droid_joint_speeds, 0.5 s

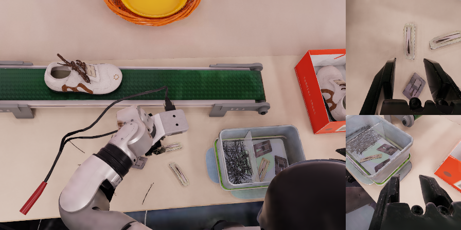R joints 9 -50 -25 11 21 5 74, 228 -284 104, 57 58 -58, 71 -71 -1, 26. L joints -45 52 -43 -3 -5 49 -63, 278 118 52, 8 -36 -93, -97 -25 1, 35. Camera -3 195 852, 40 -13 -91, -4 -99 12

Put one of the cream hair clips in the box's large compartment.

[0.00, 0.00, 0.00, 0.00, 0.00, 0.00, 0.00, 0.68, 0.01, -0.18, -0.07, 0.15, 0.07, -0.06, 0.09, 0.59]
